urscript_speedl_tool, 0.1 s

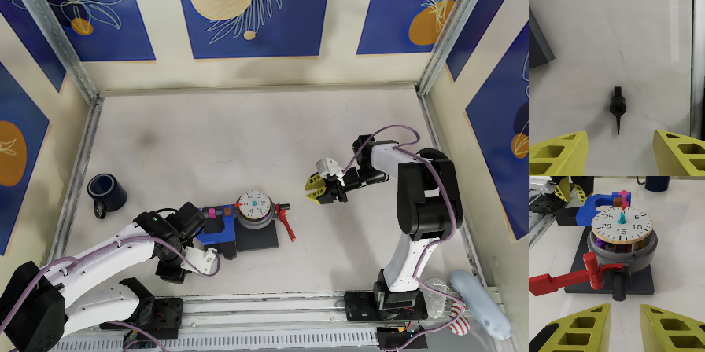R 109 853 453, -92 35 -15, -15 1 99, 17. L -225 929 277, 0 100 0, -15 0 -99, 42. Camera 977, -1 86 51, 100 1 0

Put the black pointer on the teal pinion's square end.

speedl(in_tool([0.000, 0.000, 0.000, 0.00, 0.00, 0.00]), a=5) # right
rq_move(209) # right
speedl(in_tool([0.002, 0.006, 0.059, 0.00, 0.00, 0.00]), a=5) # left
rq_move(142) # left
